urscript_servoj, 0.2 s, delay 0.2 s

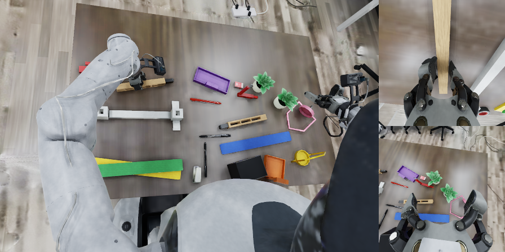R joints -93 -51 129 -113 -33 -21 67, 434 -469 267, 82 16 -56, 19 -98 0, 121. L joints 13 -70 5 -41 37 -49 -34, 533 168 19, 6 -26 -97, -98 -19 -1, 26. Camera 141 208 875, 24 -26 -94, -6 -96 26
servoj([-1.6187, -0.8836, 2.2509, -1.9735, -0.5770, -0.3580, 1.1637]) # right
rq_move(0) # right
servoj([0.2352, -1.2275, 0.0903, -0.7236, 0.6442, -0.8479, -0.5882]) # left
rq_move(200) # left

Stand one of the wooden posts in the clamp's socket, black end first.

servoj([0.2133, -1.1999, 0.0821, -0.7690, 0.6016, -0.8543, -0.6410]) # left
rq_move(255) # left
